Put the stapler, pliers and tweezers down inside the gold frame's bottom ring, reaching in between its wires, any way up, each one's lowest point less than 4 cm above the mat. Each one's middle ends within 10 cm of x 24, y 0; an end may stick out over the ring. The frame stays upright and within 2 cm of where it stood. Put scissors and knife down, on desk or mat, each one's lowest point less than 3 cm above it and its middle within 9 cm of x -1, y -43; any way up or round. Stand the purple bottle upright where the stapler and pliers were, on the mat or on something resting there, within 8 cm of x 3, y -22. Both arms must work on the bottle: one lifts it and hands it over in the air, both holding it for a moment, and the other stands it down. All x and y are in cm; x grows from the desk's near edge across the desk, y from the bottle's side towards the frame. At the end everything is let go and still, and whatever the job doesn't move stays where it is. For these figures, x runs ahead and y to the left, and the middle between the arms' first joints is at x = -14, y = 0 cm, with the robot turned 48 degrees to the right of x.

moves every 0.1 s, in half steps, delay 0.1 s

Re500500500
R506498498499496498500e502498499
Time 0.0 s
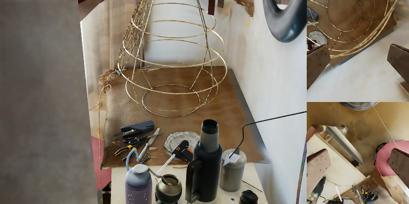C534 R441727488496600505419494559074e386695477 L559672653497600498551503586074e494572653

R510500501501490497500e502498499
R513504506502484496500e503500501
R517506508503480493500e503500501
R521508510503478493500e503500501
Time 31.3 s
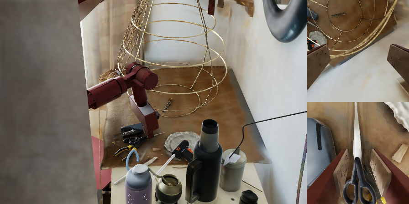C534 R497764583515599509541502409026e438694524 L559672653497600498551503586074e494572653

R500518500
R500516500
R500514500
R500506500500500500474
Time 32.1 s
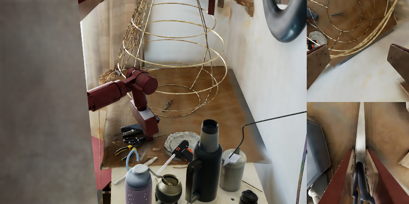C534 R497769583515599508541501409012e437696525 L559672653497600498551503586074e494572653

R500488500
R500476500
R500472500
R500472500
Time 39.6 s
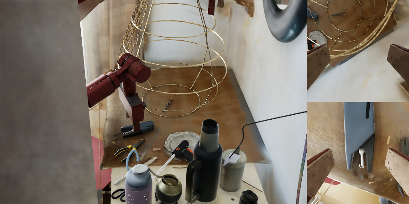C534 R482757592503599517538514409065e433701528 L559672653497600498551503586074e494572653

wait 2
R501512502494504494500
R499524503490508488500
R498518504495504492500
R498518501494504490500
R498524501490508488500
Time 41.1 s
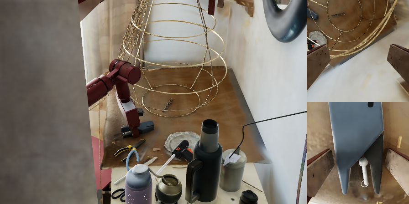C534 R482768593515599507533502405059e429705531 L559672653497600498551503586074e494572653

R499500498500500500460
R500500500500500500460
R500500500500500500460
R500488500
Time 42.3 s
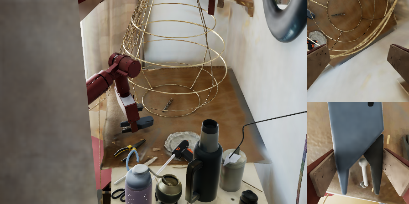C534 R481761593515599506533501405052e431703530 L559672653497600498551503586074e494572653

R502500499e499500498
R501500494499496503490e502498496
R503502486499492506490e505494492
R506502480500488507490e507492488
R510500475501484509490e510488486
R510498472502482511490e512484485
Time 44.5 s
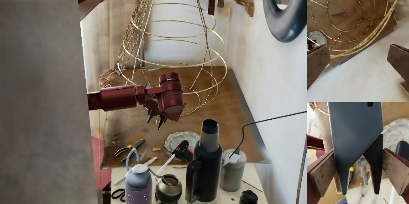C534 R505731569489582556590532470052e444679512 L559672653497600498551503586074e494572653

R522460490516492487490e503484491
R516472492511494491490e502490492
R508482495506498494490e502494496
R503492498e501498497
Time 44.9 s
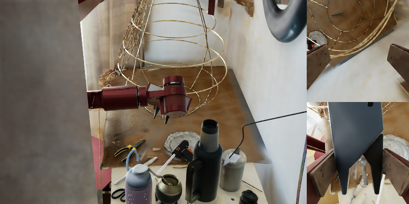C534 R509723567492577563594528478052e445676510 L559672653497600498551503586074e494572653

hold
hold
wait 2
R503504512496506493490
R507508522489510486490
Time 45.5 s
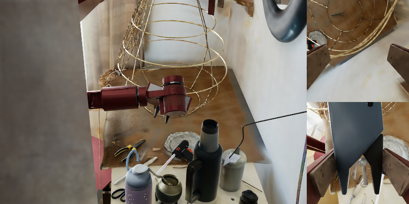C534 R510723567492577564594527478052e445676510 L559672653497600498551503586074e494572653

R506510520489510486490
R501504521494508487490
R496500524497508488490
R496498527497508488490
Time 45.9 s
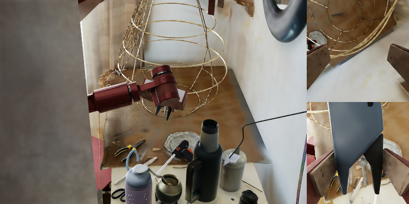C534 R511723572507581558594515468052e440681507 L559672653497600498551503586074e494572653

R497498525497508488490
R495494525498506489490
R491492523500504493490
R492492524502504492490
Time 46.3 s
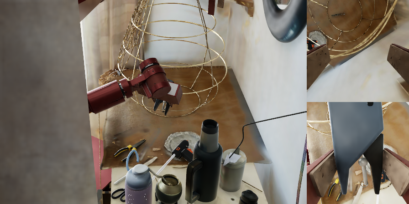C534 R510723577515581556593508464052e437685506 L559672653497600498551503586074e494572653

R492494524502504492490
R492494522500504493490
R495492522501502494490
R499492524
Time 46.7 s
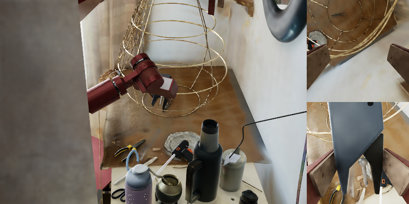C534 R508721583522579556592502461052e435688506 L559672653497600498551503586074e494572653

R500494526502502496490
R498492527
R498492527502502496490
R498490527
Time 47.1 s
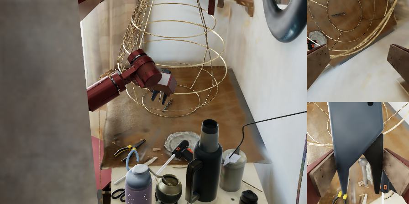C534 R508719587525578557592501460052e435689507 L559672653497600498551503586074e494572653

R497492525501502497490
R499492524
R499490524506500498490
R500486526512500497490
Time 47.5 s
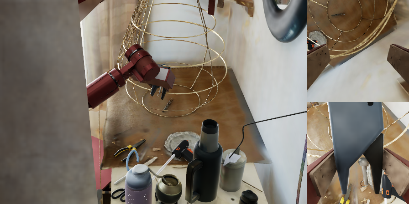C534 R507717594527577558591499459052e436690510 L559672653497600498551503586074e494572653

R500486526512500497490
R500488526511500498490
R499488524511500498490
R499486524509500496490
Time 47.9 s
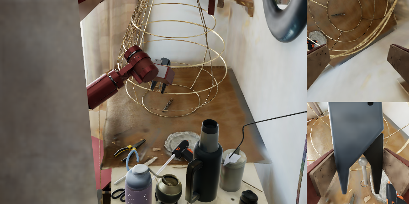C534 R507715599529571564591501458052e434693512 L559672653497600498551503586074e494572653

R500492526519500493490
R501498528527498487490
R499504520520498490490
R498504516516500492490
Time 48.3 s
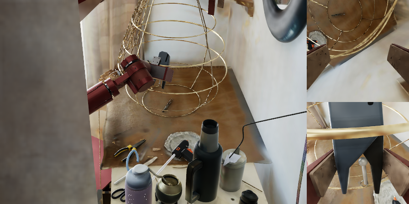C534 R507713605532559574592501460052e429699514 L559672653497600498551503586074e494572653

R501502516520500490490
R498512516525498487490
R496520517528498484490
R498518511520500490490
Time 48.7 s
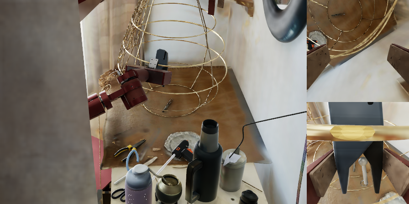C534 R507714609536542583592497461052e421707517 L559672653497600498551503586074e494572653

R499520506516504492490
R503522501517506489490
R502518499510504494490
R498520504495500508490
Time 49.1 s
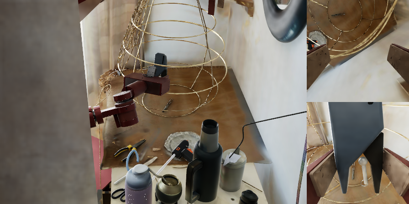C534 R507718610540529587591495459052e413714522 L559672653497600498551503586074e494572653

R497526507484496520490
R499520506484496515490
R501520502484498513490
R503524501482500516490
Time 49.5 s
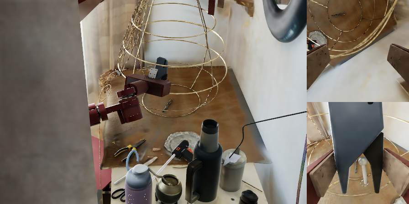C534 R507723610537539584592501460052e416712521 L559672653497600498551503586074e494572653

R506516510483498511490
R510510520485496503490
R511508524485496503490
R511508524486496504490
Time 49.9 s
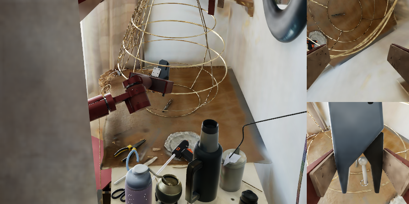C534 R508726612532552579592504461052e424707521 L559672653497600498551503586074e494572653

R510508522488496503490
R510508520488498503490
R512508518487500501490
R511514517491500501490
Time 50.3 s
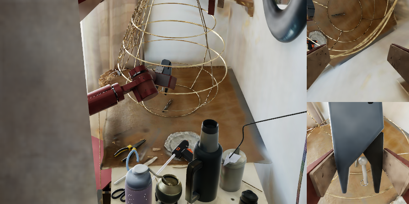C534 R510729618528562574593502463052e431702526 L559672653497600498551503586074e494572653

R508518516
R508520516497502499490
R508520516
R509520518497502502490
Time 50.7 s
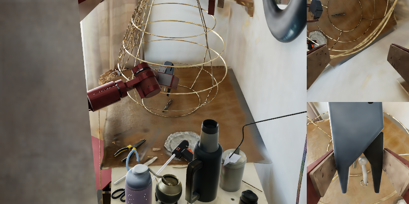C534 R512733621529564571592501462052e434701530 L559672653497600498551503586074e494572653

R511520517e514488510
R509520518497500499490e513488509
R506518513496500500490
R504518514496502500490
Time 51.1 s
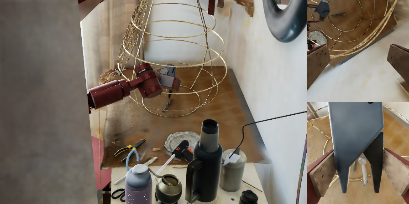C534 R514738625528566569592501461052e435699533 L559672653497600498551503586074e494572653

R506520517496502500490
R506520517494500499490
R505520518
R504520517497500499490
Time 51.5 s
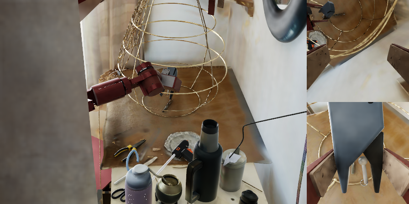C534 R515741627529569567592500460052e437699536 L559672653497600498551503586074e494572653

R504520517496500500490
R505522518496500500490
R504520517496500500490
R503514512496502500490
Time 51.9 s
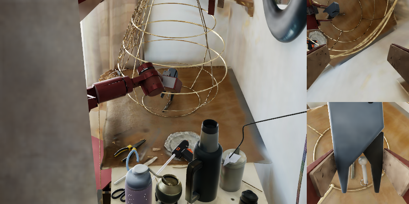C534 R516745631529570565592499460052e438698541 L559672653497600498551503586074e494572653

R503512505
R503520498495508503490
R506526491493514504490e507492500
R506526491493514504490e508492502
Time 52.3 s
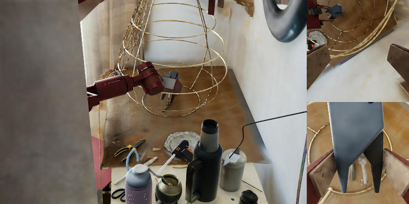C534 R517750632531573561590499456052e438697544 L559672653497600498551503586074e494572653

R507522493493512504490
R509522492493514504490
R508524490493516504490
R507524488493516504490
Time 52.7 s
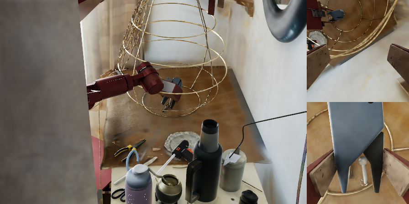C534 R519755630534577553584500446052e439696545 L559672653497600498551503586074e494572653

R508522490493516504490
R510522489494516502490
R510520489494514502490
R504512495497508502514
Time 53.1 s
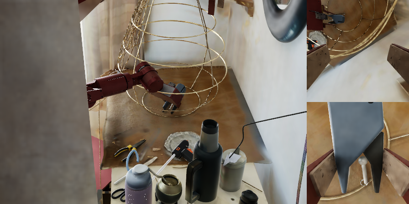C534 R520760628538581545577499436052e439696547 L559672653497600498551503586074e494572653

R501502502500502500512
R500498500500500500506
hold
hold
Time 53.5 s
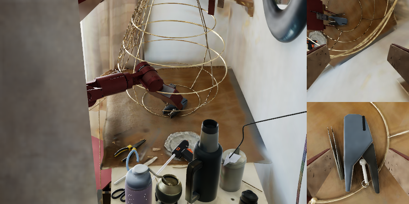C534 R521761627539581543575499434065e439696548 L559672653497600498551503586074e494572653

hold
hold
R496490505503492498500
R493480512505484497500
R491476513507484496500
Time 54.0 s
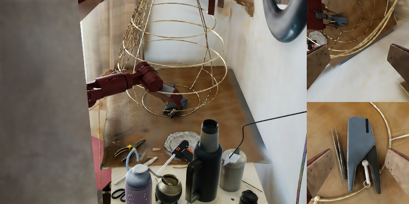C534 R520760628538580545577499436064e439696547 L559672653497600498551503586074e494572653

R492478510507486496500
R494478509507486496500
R494476509507484496500
R492474510507484496500
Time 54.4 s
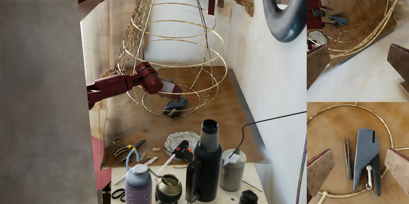C534 R518754631534576555585499448064e439697544 L559672653497600498551503586074e494572653

R494476509507488496500
R495476508507488496508
R494474506506488494508
R494476506506488494500
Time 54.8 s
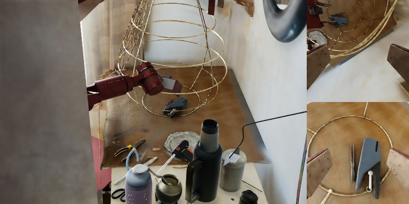C534 R517750633531573561590499456070e439697543 L559672653497600498551503586074e494572653

R495480496505492497500
R496478486506498501500
R495480482506500501500
R495480482
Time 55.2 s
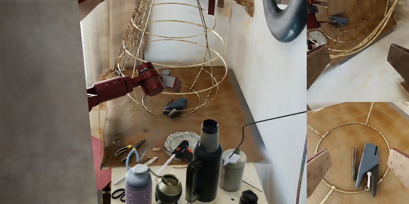C534 R516744632529569566592498461072e438697539 L559672653497600498551503586074e494572653

R494480480504500500500
R495480482
R495482482506500501500
R496480483
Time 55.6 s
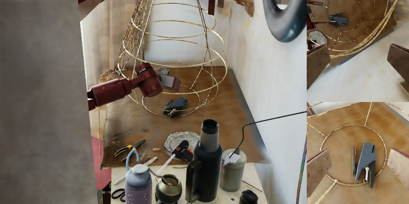C534 R515740628529567568592500461072e437698534 L559672653497600498551503586074e494572653

R492482484503500501500e500494474
R491480482503498501500
R491480482503498501500
R492480484504498500500
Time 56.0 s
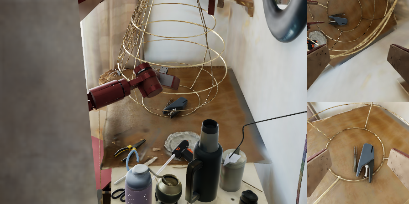C534 R514736625529565570592502461072e437697529 L559672653497600498551503586074e494572653

R492482484
R491480482503498501500
R491480482504498500500
R492484484
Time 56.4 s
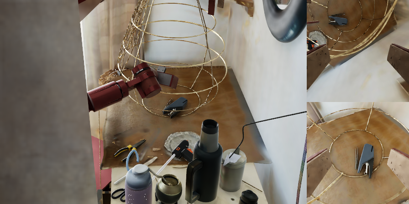C534 R511731621528563573593503462072e435698525 L559672653497600498551503586074e494572653

R491488487503500501500
R491488487504498500500
R493488481512496497500
R494490475517496494500
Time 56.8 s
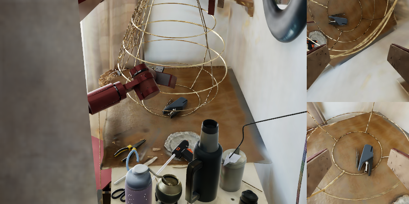C534 R510728618527560576593503464072e433698521 L559672653497600498551503586074e494572653

R494490475518498495500
R495492477517498496500
R495492477514500496500
R494488475514500496500
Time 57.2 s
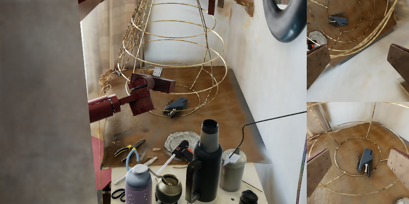C534 R508726613527549583594503467072e427703518 L559672653497600498551503586074e494572653

R497494485508500497500
R495492489
R489484486501500497500
R486484483
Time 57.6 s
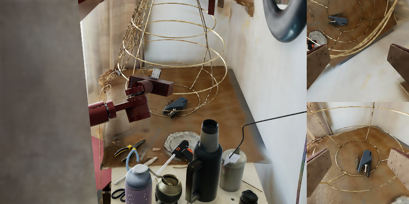C534 R508724610529544585594504466072e424705516 L559672653497600498551503586074e494572653

R488482482502498499500
R488482482503498498500
R487482484
R490486488
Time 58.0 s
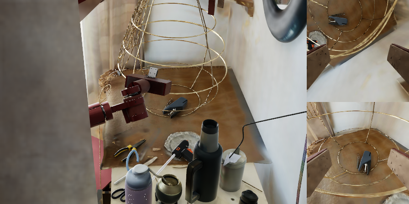C534 R505720606529542586594503467072e422705512 L559672653497600498551503586074e494572653

R490486485
R488484482502498499500
R487484480
R487484480
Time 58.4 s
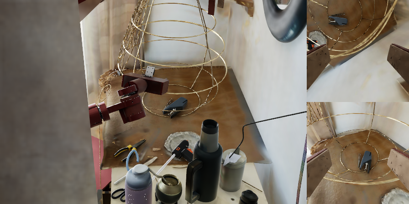C534 R502716602528541587595502468072e420704508 L559672653497600498551503586074e494572653

R490488485
R496494493
hold
hold
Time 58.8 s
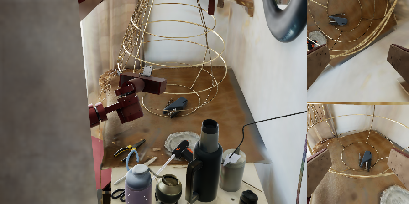C534 R501714600528541587595502468072e417704505 L559672653497600498551503586074e494572653

hold
R495522482498506504500e485506491
R481580434489520509500e439518468
R456638383479532516500e387526447
R423666355474538522500e355520437
R400658355472536520500e347504439
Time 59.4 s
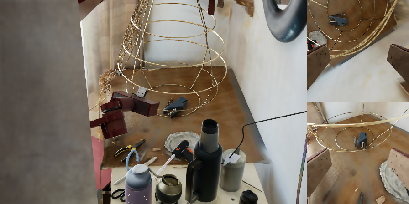C534 R496729586537550579589506455072e406707499 L559672653497600498551503586074e494572653

R398626375475528516500e365488449
R426572426485516510500e415486471
R469530470493506504500e465494489
R494506494
